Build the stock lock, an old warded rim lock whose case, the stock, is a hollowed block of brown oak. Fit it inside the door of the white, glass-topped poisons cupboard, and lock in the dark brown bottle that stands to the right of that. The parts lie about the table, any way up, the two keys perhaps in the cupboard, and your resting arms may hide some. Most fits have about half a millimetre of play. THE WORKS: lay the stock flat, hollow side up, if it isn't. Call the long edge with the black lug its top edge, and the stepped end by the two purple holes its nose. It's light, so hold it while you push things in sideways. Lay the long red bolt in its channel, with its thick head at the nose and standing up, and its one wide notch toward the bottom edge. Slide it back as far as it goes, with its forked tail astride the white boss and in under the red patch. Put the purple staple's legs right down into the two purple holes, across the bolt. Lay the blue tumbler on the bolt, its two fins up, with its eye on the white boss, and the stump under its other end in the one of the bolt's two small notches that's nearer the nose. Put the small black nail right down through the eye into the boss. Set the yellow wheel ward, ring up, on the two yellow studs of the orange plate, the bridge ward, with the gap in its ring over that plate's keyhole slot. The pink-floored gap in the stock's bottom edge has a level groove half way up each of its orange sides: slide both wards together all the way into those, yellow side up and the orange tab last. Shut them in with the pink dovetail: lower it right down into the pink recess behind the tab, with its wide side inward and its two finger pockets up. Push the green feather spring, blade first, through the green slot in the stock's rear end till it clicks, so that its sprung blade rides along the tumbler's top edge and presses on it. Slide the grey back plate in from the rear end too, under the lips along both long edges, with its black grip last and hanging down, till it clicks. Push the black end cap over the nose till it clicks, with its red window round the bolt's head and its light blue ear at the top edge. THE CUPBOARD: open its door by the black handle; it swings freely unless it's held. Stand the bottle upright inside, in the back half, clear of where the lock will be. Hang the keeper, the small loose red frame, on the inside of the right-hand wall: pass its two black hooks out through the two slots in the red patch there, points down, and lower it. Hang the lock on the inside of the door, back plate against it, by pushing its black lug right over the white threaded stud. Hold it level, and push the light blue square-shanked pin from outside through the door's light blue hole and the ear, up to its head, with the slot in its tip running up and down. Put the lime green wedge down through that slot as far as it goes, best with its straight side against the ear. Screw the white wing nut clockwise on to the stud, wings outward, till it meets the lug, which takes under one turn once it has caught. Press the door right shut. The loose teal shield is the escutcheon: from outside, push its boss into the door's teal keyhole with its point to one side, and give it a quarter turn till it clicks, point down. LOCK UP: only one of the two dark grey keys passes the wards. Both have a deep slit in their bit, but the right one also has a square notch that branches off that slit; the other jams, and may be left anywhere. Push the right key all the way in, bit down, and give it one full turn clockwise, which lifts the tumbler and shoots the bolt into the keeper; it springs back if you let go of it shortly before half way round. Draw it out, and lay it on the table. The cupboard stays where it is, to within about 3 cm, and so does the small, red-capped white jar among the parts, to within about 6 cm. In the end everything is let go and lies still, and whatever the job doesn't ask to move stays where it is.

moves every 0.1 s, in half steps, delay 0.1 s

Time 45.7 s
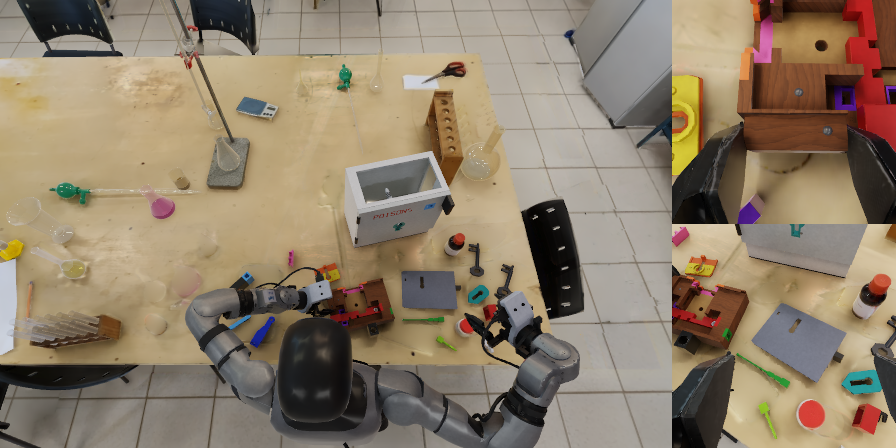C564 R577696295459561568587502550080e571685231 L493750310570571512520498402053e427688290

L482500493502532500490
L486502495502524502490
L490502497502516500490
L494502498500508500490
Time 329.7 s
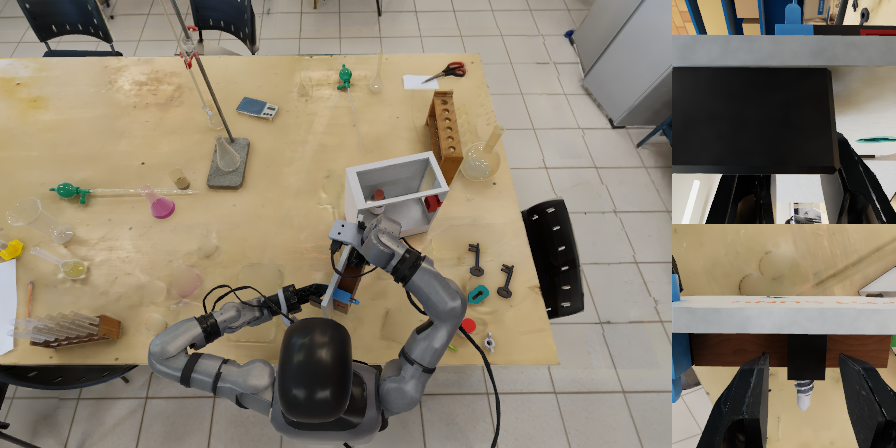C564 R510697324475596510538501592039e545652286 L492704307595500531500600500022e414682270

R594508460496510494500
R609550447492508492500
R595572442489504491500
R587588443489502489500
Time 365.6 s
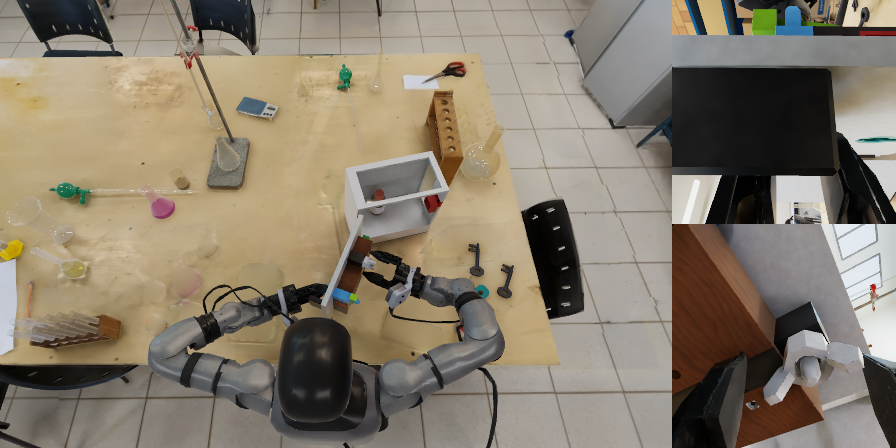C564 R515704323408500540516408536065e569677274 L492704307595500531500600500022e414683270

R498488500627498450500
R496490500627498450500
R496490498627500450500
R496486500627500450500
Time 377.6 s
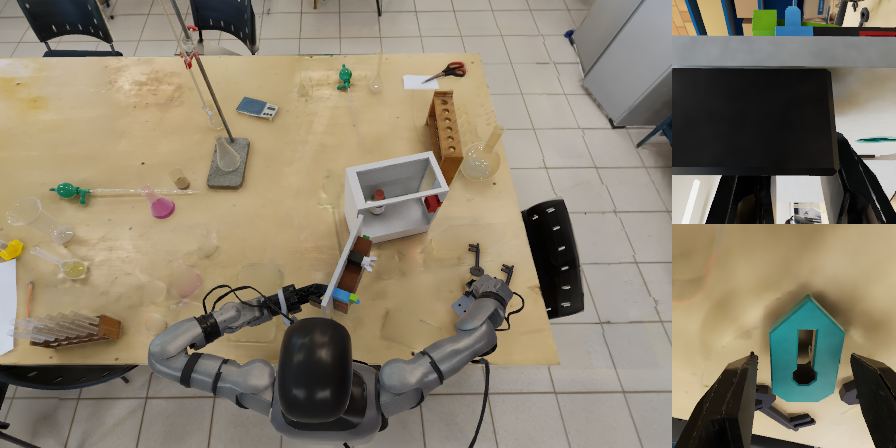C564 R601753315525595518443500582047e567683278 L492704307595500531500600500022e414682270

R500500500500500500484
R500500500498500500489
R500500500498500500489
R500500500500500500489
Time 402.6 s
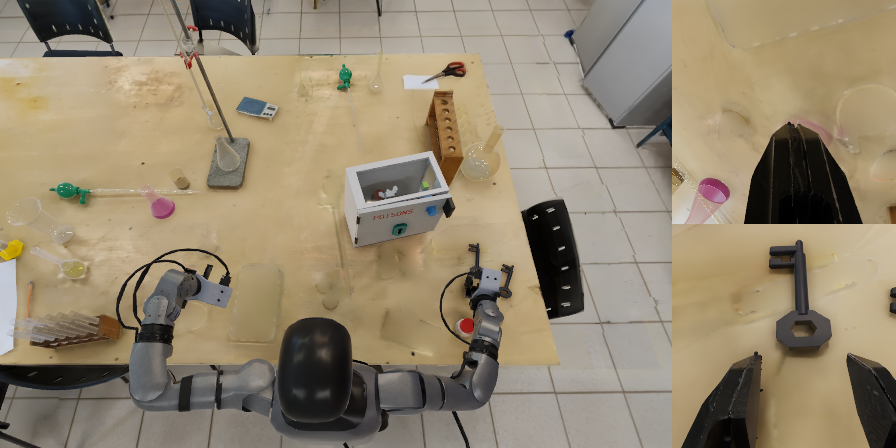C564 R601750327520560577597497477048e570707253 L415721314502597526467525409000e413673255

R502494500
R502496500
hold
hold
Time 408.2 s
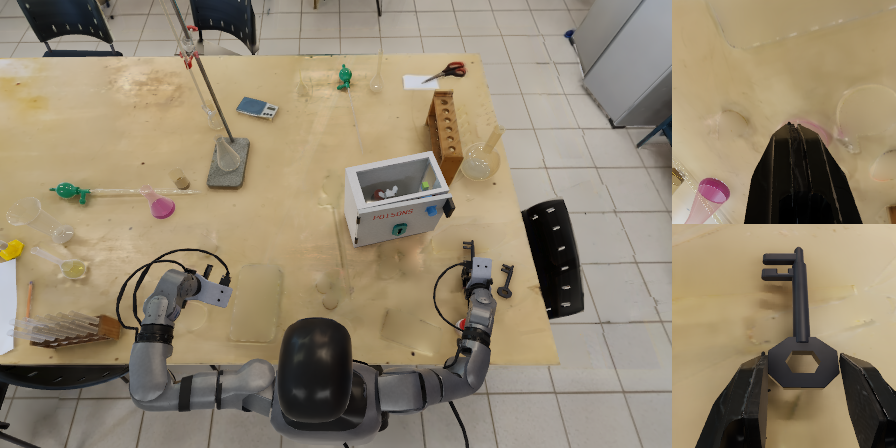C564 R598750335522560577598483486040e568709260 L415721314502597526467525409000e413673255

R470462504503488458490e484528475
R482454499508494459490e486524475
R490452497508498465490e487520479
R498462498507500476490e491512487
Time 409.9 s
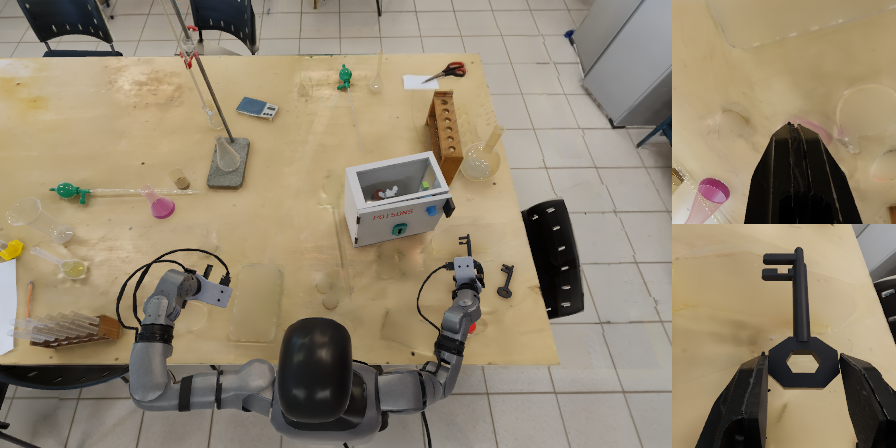C564 R594740335535548581588453490040e557722257 L415721314502597526467525409000e413673255

R490508501
R492506500
R496502500
hold
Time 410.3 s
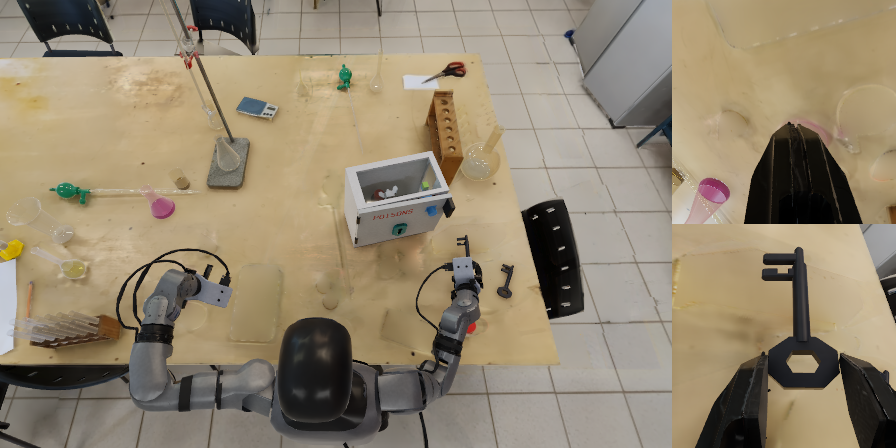C564 R593741335533549581589455491040e555723258 L415721314502597526467525409000e413673255

hold
hold
hold
R470490498501494476490
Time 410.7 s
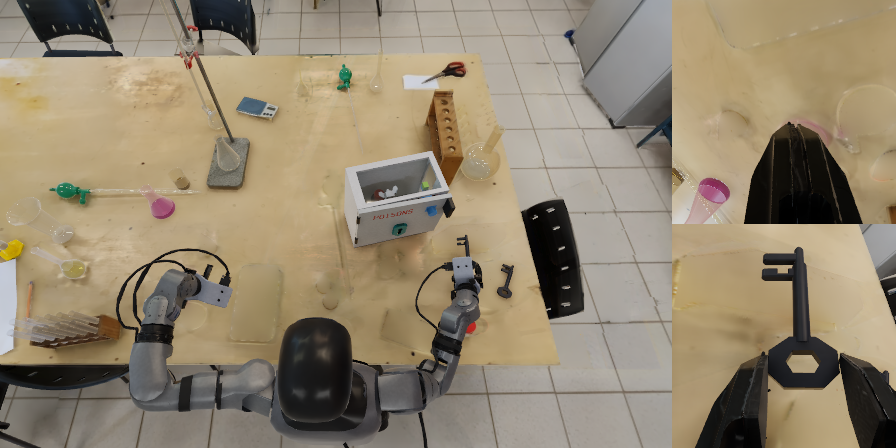C564 R593741335533549581589455491040e555724258 L415721314502597526467525409000e413673255

R442480494501490450490
R415466493502486432490
R409458491502486428490
R401452490502486428490
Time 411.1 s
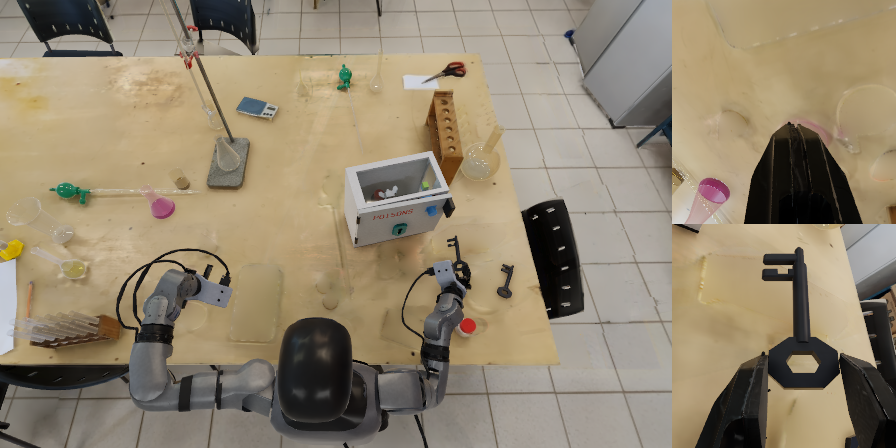C564 R584738333541539582573432495040e551726253 L415721314502597526467525409000e413673255

R399456486502486428490
R395456482504488428490
R391456481504486428490
R387456481504486428490
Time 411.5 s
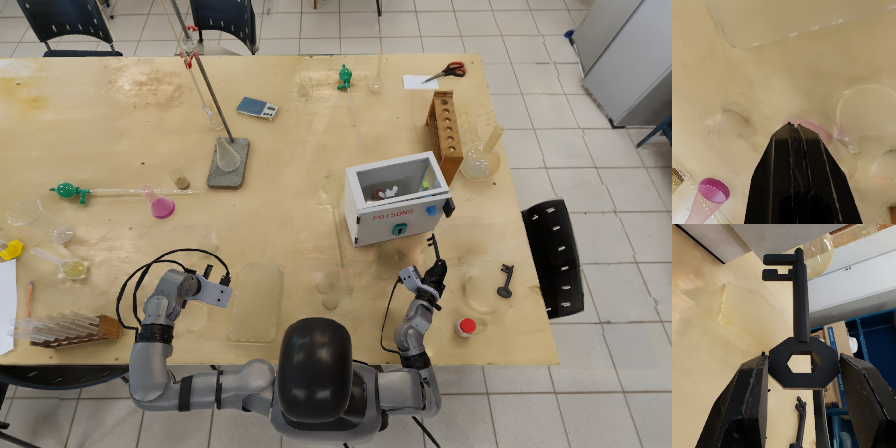C564 R567731332546519586539408500039e549728249 L415721314502597526467525409000e413673255

R383456485504484428490
R412468499505490448490
R441484512502492468490
R473498512499496486490
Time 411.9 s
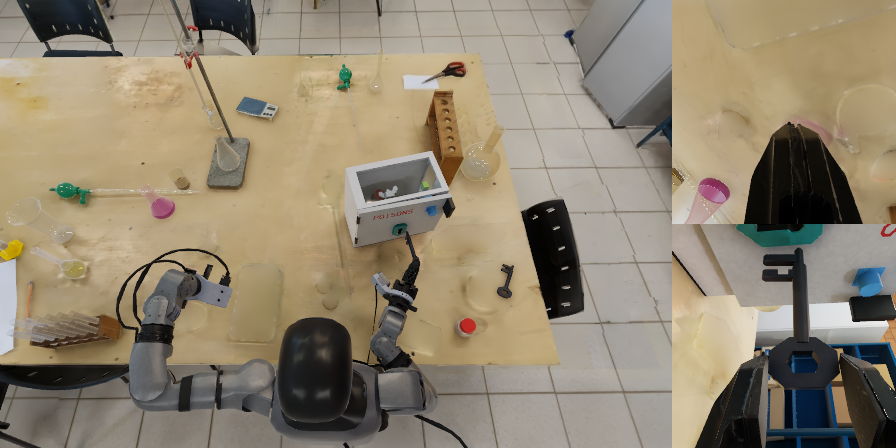C564 R550723331543500590504400498039e546729251 L415721314502597526467525409000e413673255

R486502505500498492490
R492506500
R492504500
R494502498
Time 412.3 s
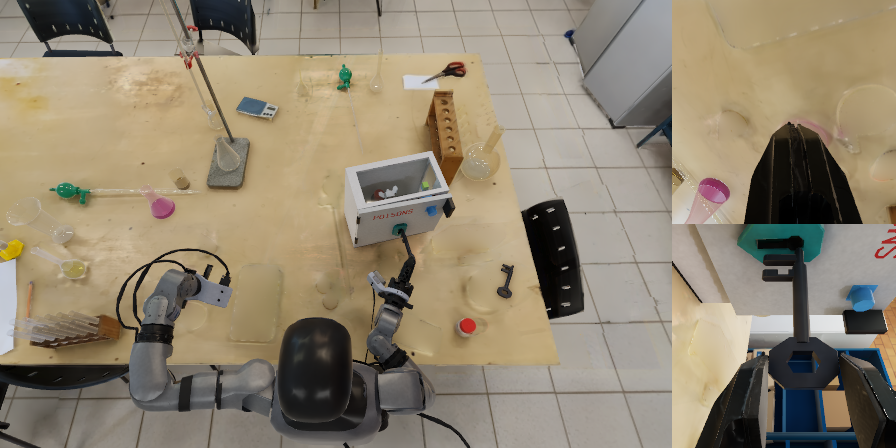C564 R548723332542499591500400499039e545729253 L415721314502597526467525409000e413673255

R494502498
R494502498
R496502498
hold
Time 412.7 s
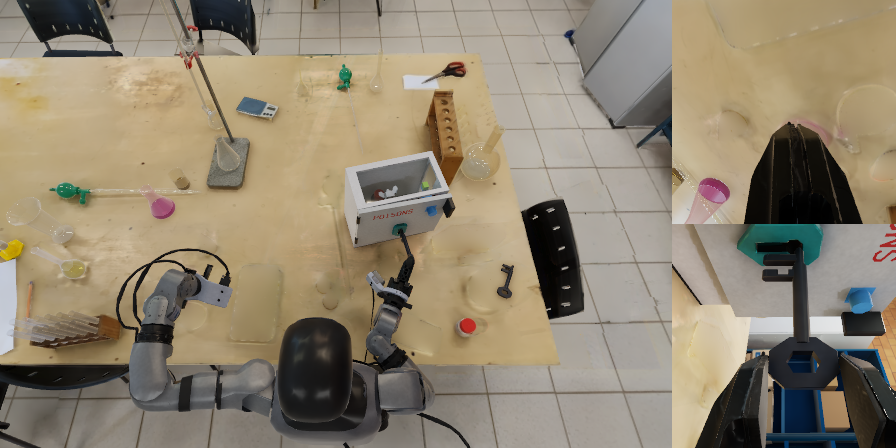C564 R547723332542498591500400498039e545729253 L415721314502597526467525409000e413673255

hold
hold
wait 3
R500502504498502498490
R500504506496506498490
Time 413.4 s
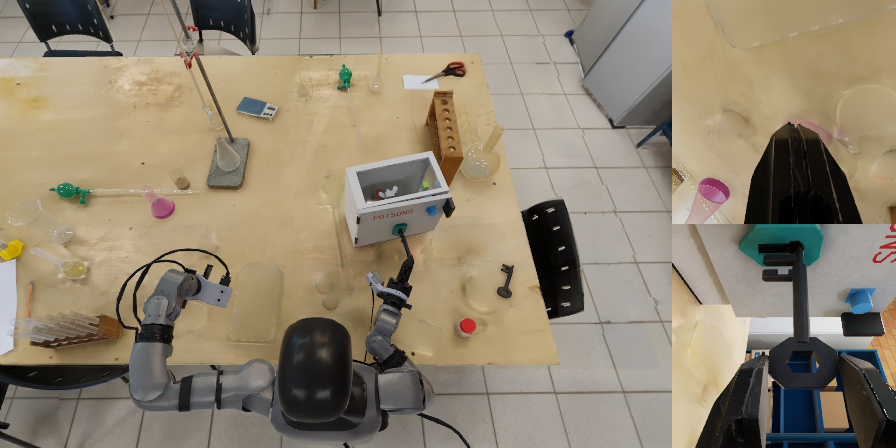C564 R547723332542498591499400498039e545729253 L415721314502597526467525409000e413673255

R499504510496504500490
R497502512
R497502514
R499502512
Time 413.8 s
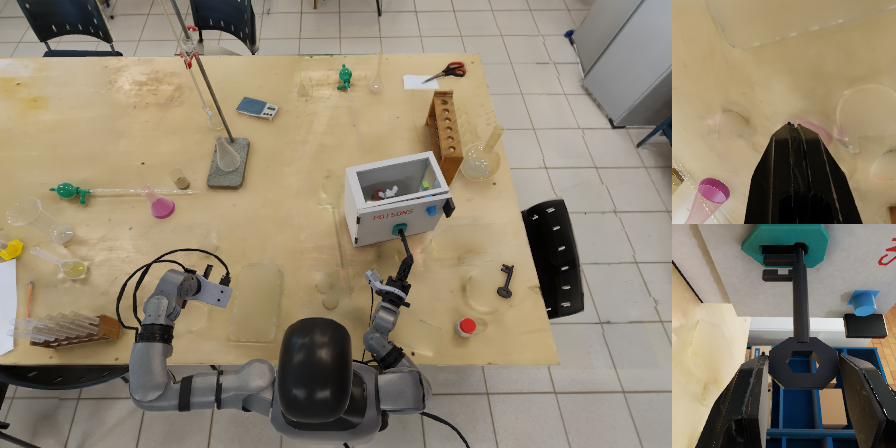C564 R547724334544499590498400500039e544730255 L415721314502597526467525409000e413673255

R499500512
R499500514
R499500516
R501502512
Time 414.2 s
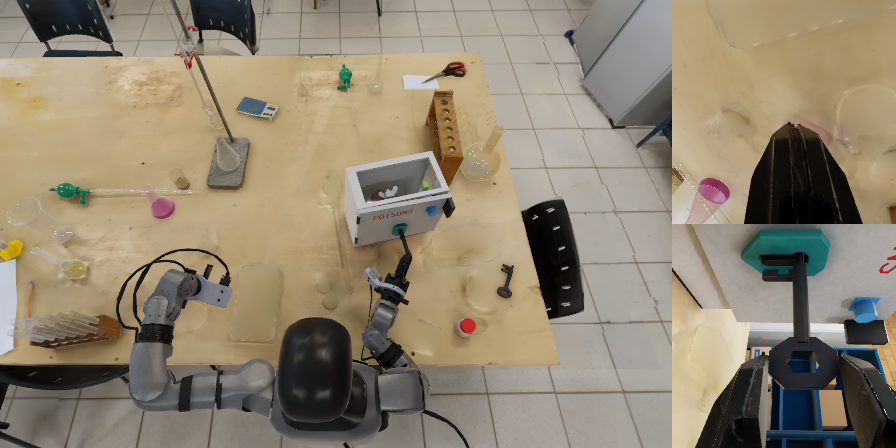C564 R546724335543499590498400500039e543730256 L415721314502597526467525409000e413673255

R501498512
R499498514
R499498516
R499500512
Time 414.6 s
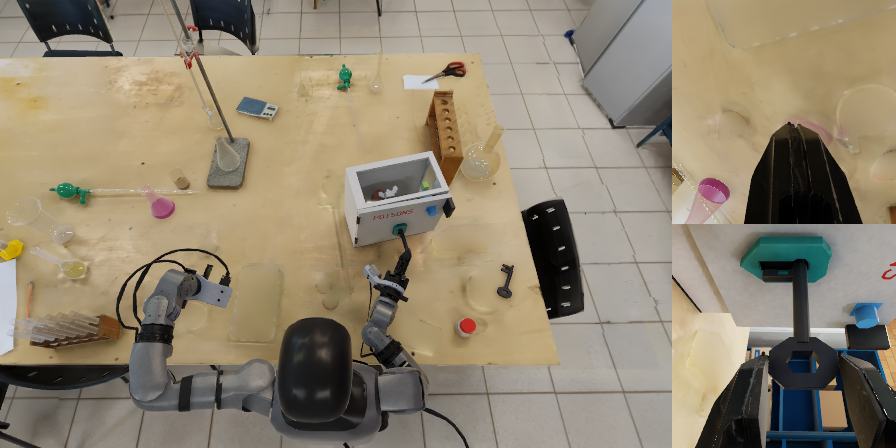C564 R546724337543499590498400500039e542730258 L415721314502597526467525409000e413673255

R501500512
R501500514
R499500516
R499500514
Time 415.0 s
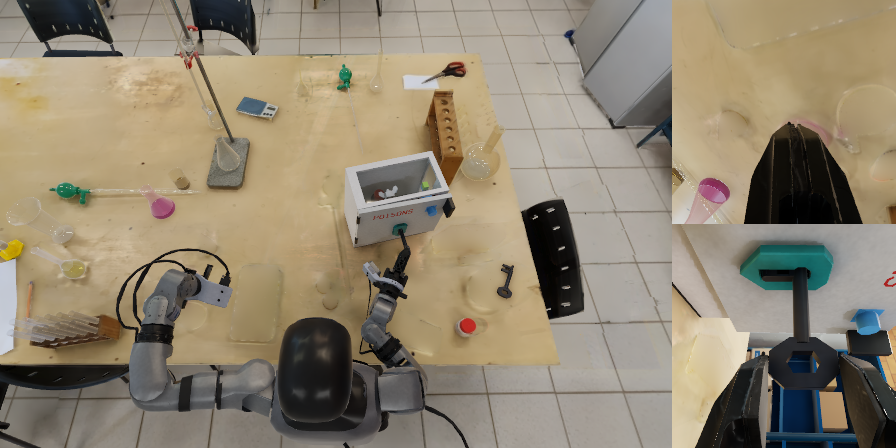C564 R546724339543499590498400500039e542729260 L415721314502597526467525409000e413673255

R501500512
R501500514
R501500514
R501500514
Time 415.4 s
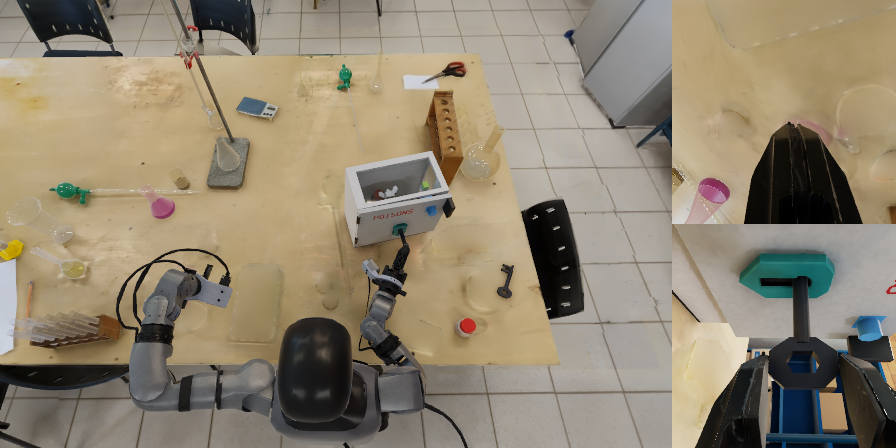C564 R545724341543499590498400500039e541729261 L415721314502597526467525409000e413673255

R501498514
R501500514
R499500514
R501500512
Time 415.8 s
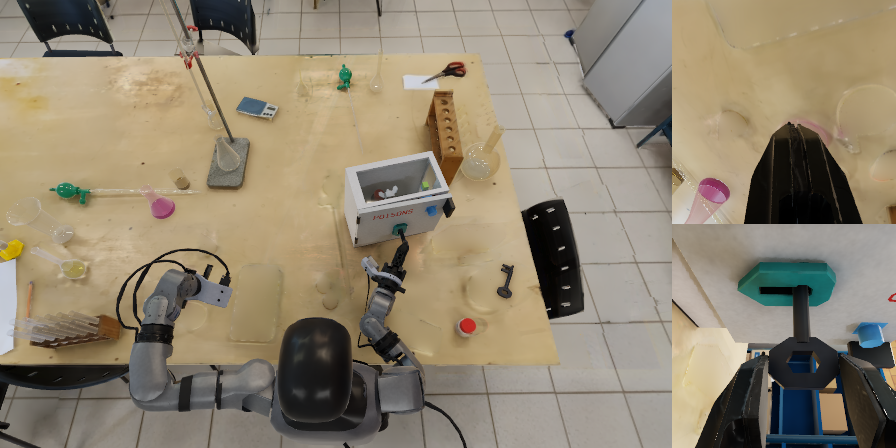C564 R545724343543499590498400500039e541729263 L415721314502597526467525409000e413673255

R501498514
R501498514
R501500516
R501500514
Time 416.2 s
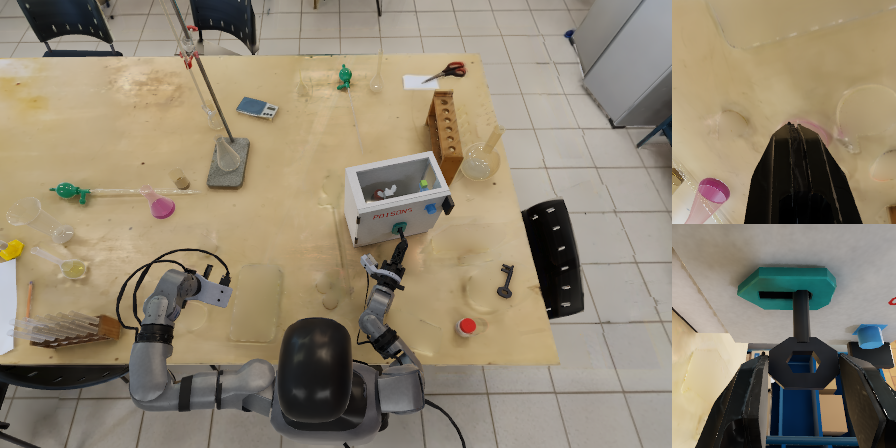C564 R544724345543499590498400500039e540729264 L415721314502597526467525409000e413673255

R501500514
R501500514
R501500514
R503500512
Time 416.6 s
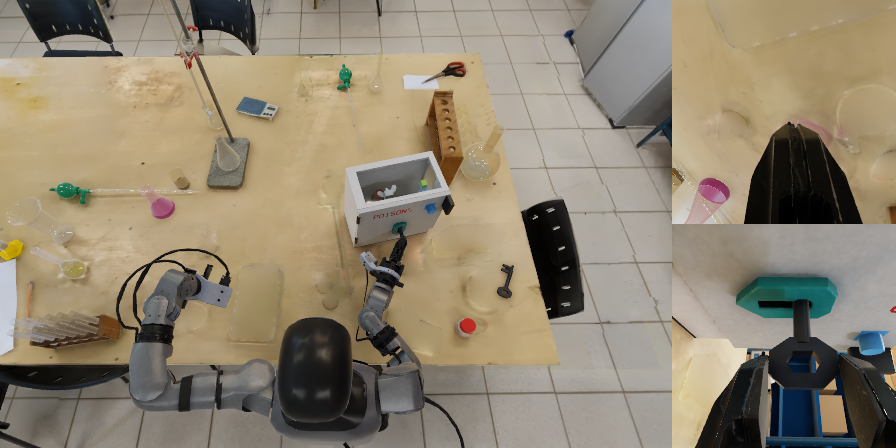C564 R544724347543499590498400500039e539729266 L415721314502597526467525409000e413673255

R502500508
R502500506
R502500506
R502500506
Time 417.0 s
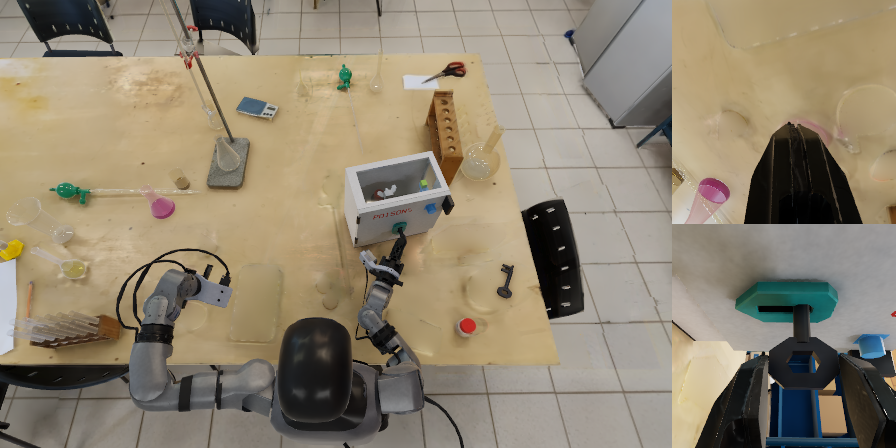C564 R544724347543499590498400500039e539729267 L415721314502597526467525409000e413673255

R502500504
hold
hold
hold
R502500500500500500517
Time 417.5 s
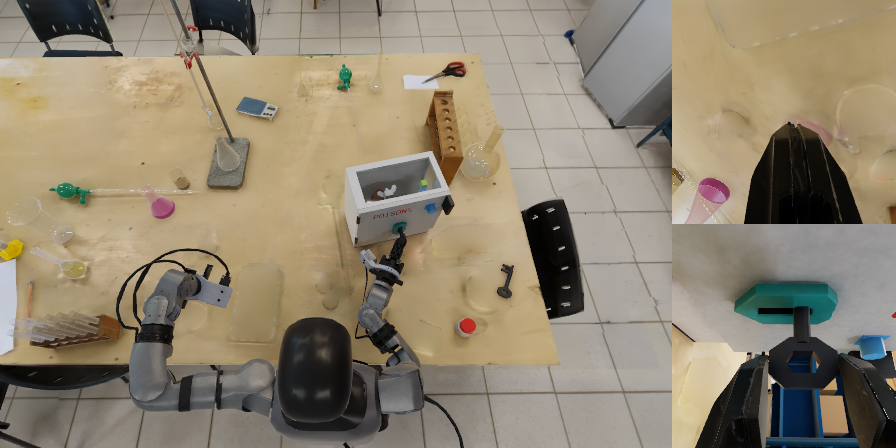C564 R544724348543499590498400500039e539728267 L415721314502597526467525409000e413673255

R500500500500500500517
R498498500500500498512
hold
hold
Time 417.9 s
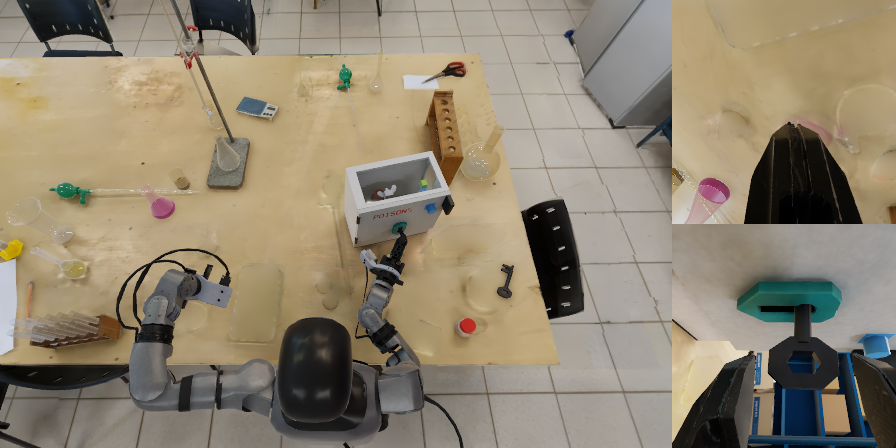C564 R544724348544500590499400501055e539728267 L415721314502597526467525409000e413673255

R498496500
hold
hold
hold
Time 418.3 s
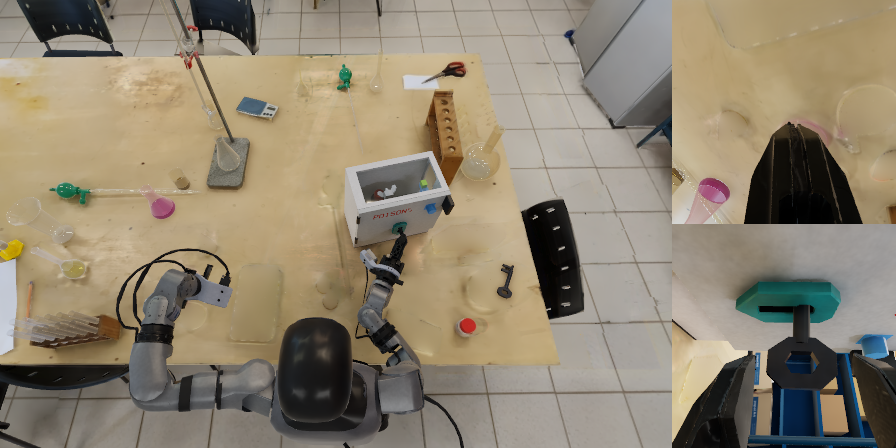C564 R544724348544500590498400501055e539728267 L415721314502597526467525409000e413673255

hold
R498500502496490470500
R498500504494480440500
R498504504489472419500
R494508504489470417500
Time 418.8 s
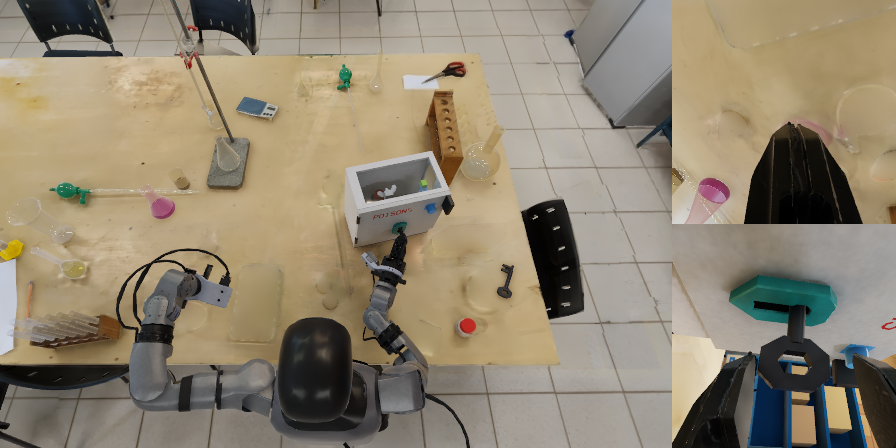C564 R545723348537493593476403502055e544727267 L415721314502597526467525409000e413673255

R492506504489470417500
R492510504487472417500
R500510504489474415500
R502510504489474415500
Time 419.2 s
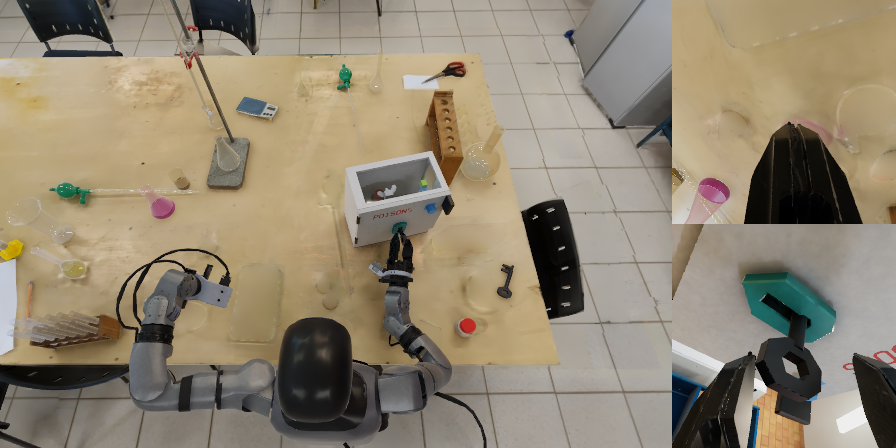C564 R544723349512486598431428498055e556720265 L415721314502597526467525409000e413673255

R504510504489474417500e555436513
R506506506489474417500e551428519
R508510504489476417500
R512516503487478417500
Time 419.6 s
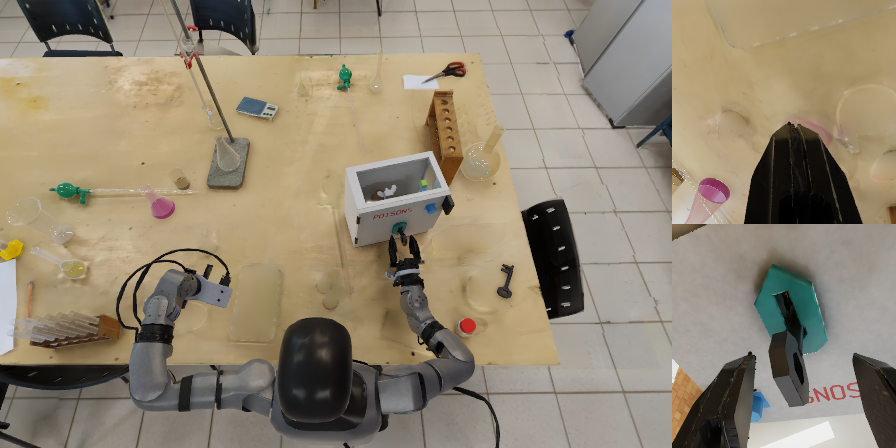C564 R543723350488491599405472486055e565710267 L415721314502597526467525409000e413673255

R512510503493488446500
R514506503496498474500
R512502503
R514496505
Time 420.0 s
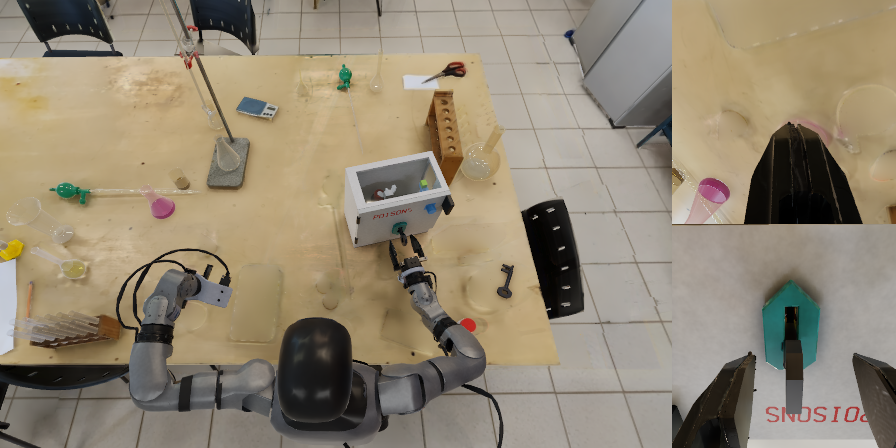C564 R542726350477501597403500477055e568703268 L415721314502597526467525409000e413673255

R516490507
R516490507
R514490505
R510492503
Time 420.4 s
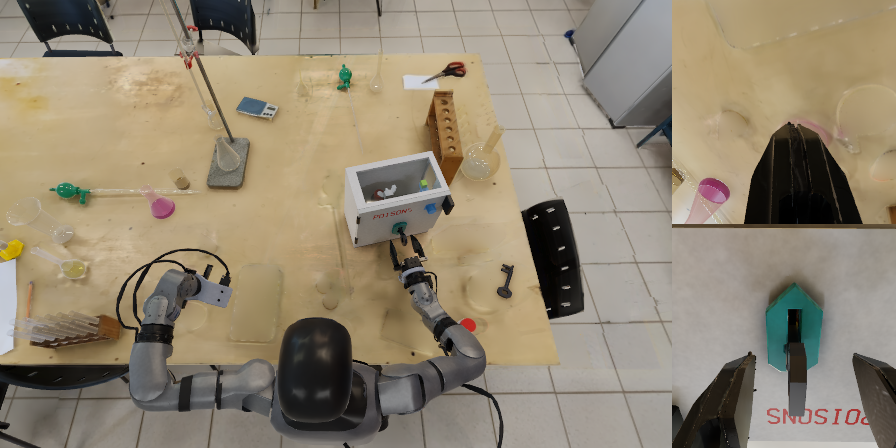C564 R543725350478501597403501478055e568703268 L415721314502597526467525409000e413673255

R506496502
R504498502
hold
hold
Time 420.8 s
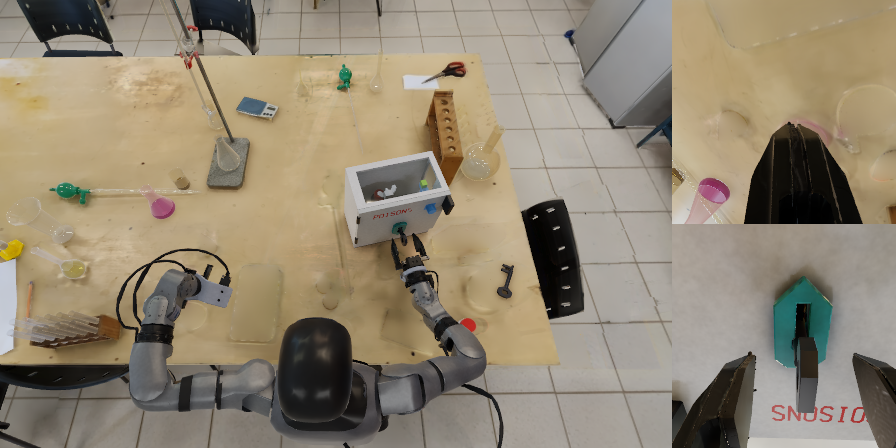C564 R544725350479500598402501479055e568703268 L415721314502597526467525409000e413673255

hold
R500500500498500502460
R500500500498500502460
R500500500498500502460
R498500500500498502477
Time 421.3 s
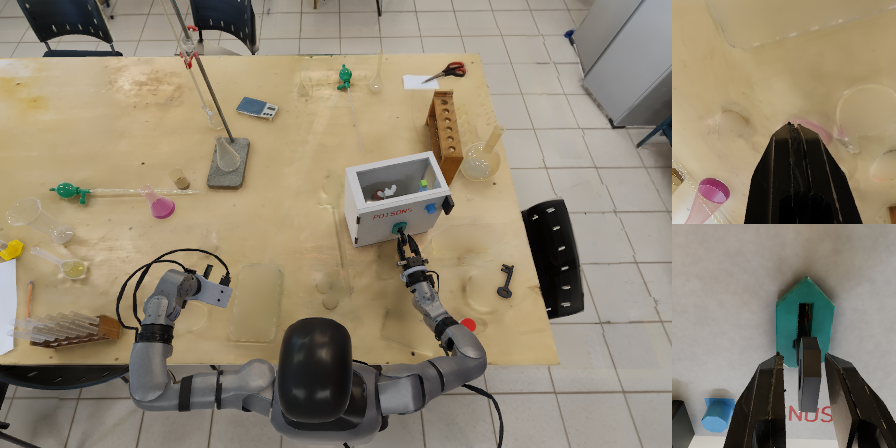C564 R544725350479501598402501479016e568703268 L415721314502597526467525409000e413673255

R500500500500500500490
R500500500500500500490
R500500500500500500490
hold
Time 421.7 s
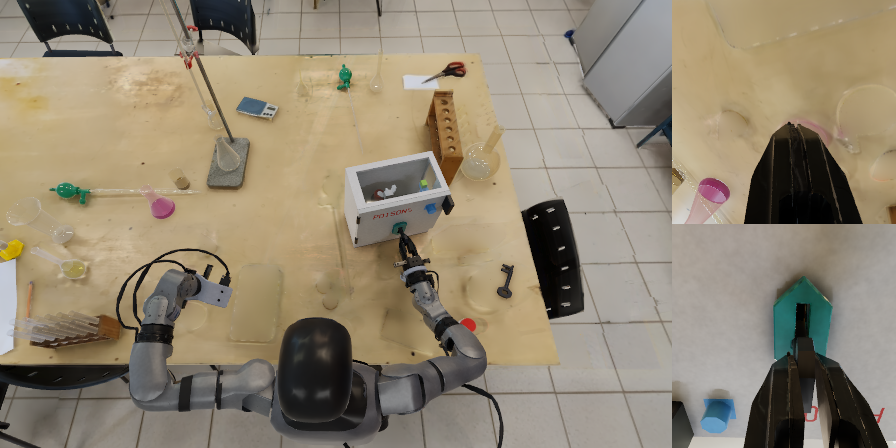C564 R544725350478501598402501478010e568703268 L415721314502597526467525409000e413673255

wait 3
R500498502
R500498502
R500498506
R498496506
R498498508e497486520
R498498508e497484522
R500500500
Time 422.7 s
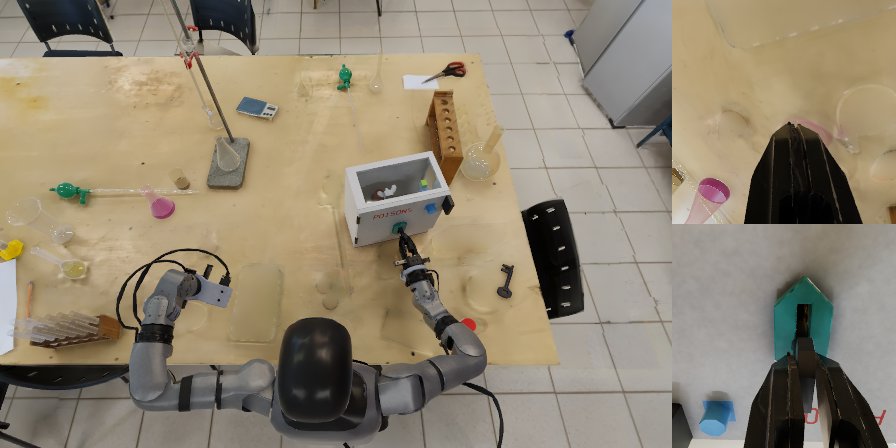C564 R544724351478501598402501478010e568702269 L415721314502597526467525409000e413673255

hold
hold
hold
R498498502494498528490
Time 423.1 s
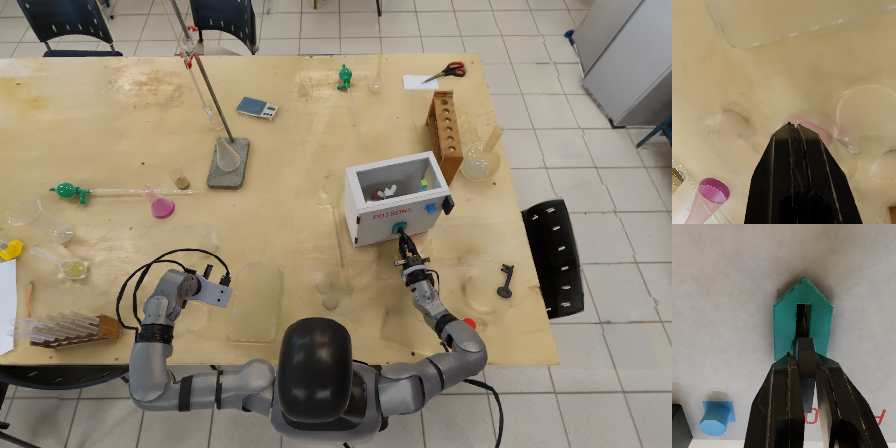C564 R544725351478501598402501478010e568701270 L415721314502597526467525409000e413673255

R496496502488498559490
R496494502483500581490
R496494502483500585490
R496494502483500587490
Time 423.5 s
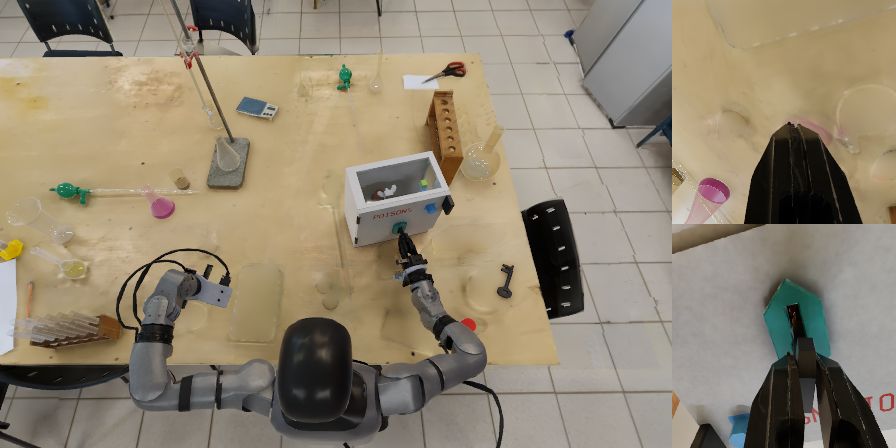C564 R544725351477501597408468479010e568702269 L415721314502597526467525409000e413673255

R496494502481500587490
R496494502481500587490
R496492502481500587490
R498490502483500587490
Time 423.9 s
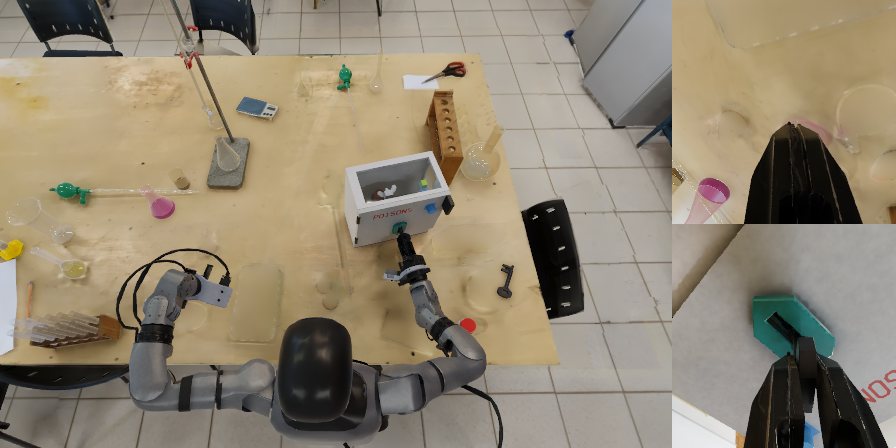C564 R543724351477501597435425485010e568704267 L415721314502597526467525409000e413673255

R498490502483500587490
R498490502483500587490
R498490502481500587490
R500490502483500587490
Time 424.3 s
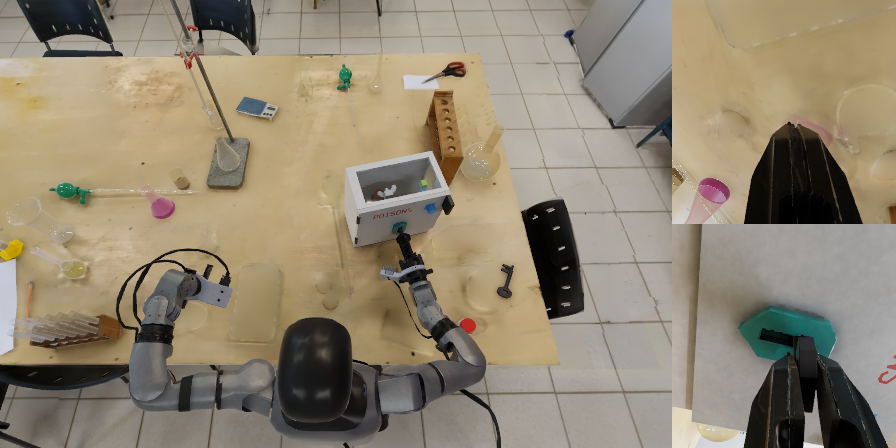C564 R543724351477500597480402496010e568705265 L415721314502597526467525409000e413673255

R500490502483500589490
R502492502483500587490
R502490504481500587490
R502492504481500587490
